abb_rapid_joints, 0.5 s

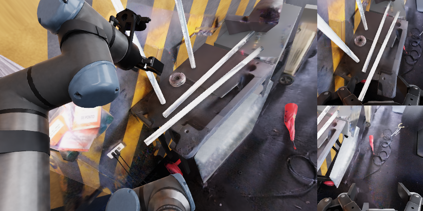R joints -72 -54 -113 -77 81 15, 376 -311 396, 46 -2 -89, 1 -100 3, 88. L joints -44 -53 -112 -81 71 38, 381 324 404, 50 5 -86, 6 -100 -2, 87. Camera 72 8 736, 44 48 -76, 49 -84 -24
T_ROB_R: MoveAbsJ [-71.6,-53.7,-112.9,-77.3,80.6,14.9], vmax, fine, tool0;
T_ROB_R: g_MoveTo 87.6;
T_ROB_L: MoveAbsJ [-44.2,-52.8,-112.5,-80.5,70.9,38.0], vmax, fine, tool0;
T_ROB_L: g_MoveTo 87.3;

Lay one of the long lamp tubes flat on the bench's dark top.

T_ROB_L: MoveAbsJ [-44.7,-51.7,-117.1,-65.3,72.0,28.3], vmax, fine, tool0;
